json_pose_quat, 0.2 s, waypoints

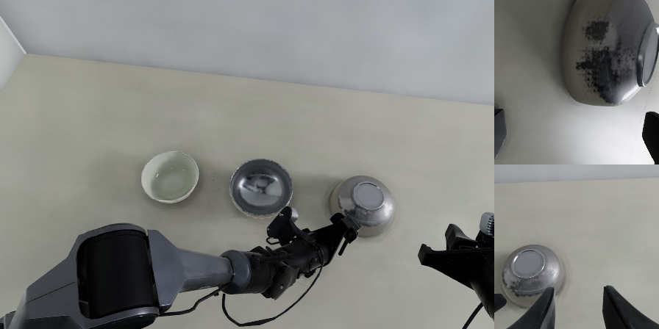R 239 -311 248, 81 -5 -58, -6 -100 0, 34. L 277 -165 52, 53 -61 -59, 38 -45 81, 99. Camera 31 -23 728, 50 8 -86, 15 -99 0
{"right": {"position": [0.239, -0.311, 0.248], "rotation": [0.015, 0.889, -0.028, 0.456], "gripper": 0.034}, "left": {"position": [0.277, -0.165, 0.052], "rotation": [0.422, 0.836, 0.310, 0.161], "gripper": 0.099}}

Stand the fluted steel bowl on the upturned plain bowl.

{"right": {"gripper": 0.035}, "left": {"position": [0.280, -0.170, 0.077], "rotation": [0.450, 0.820, 0.310, 0.169], "gripper": 0.100}}
